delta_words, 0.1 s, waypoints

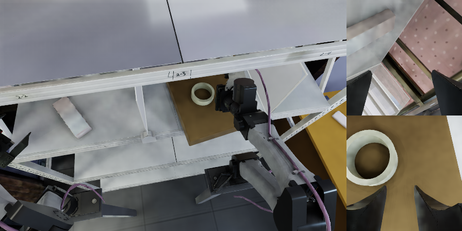R 189 690 417, -16 55 82, 99 5 15, 41. L -519 610 260, -21 68 71, -63 -65 43, 87. Camera 808, 0 90 44, 100 0 0

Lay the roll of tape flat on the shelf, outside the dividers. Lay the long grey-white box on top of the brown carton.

R left 27 up 6 away 27 cw 9 tipright 1 close 1 L right 8 down 20 away 2 tipnear 4 cw 5 tipleft 9
